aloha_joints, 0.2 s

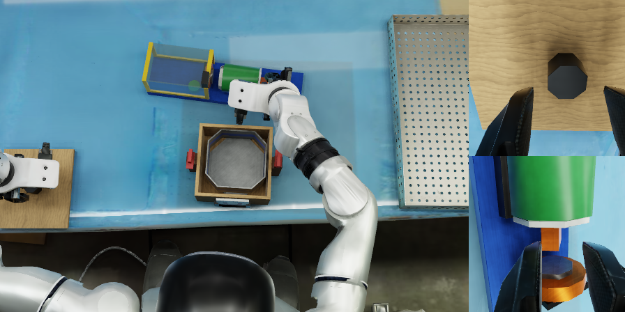R joints -87 -26 90 39 28 28 24, 447 -45 63, 58 20 -79, 81 -3 59, 25. L joints -72 94 -105 29 -22 -20 -57, 204 384 51, -1 1 -100, -99 -11 1, 45. Camera 81 -17 955, 24 2 -97, 10 -99 0
[-1.252, 1.635, -1.835, 0.501, -0.391, -0.341, -0.988, 0.53, -1.515, -0.460, 1.564, 0.685, 0.496, 0.485, 0.427, 0.30]

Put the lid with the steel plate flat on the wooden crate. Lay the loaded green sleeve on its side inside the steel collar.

[-1.223, 1.608, -1.844, 0.512, -0.402, -0.343, -0.950, 0.51, -1.493, -0.409, 1.573, 0.783, 0.483, 0.432, 0.445, 0.31]
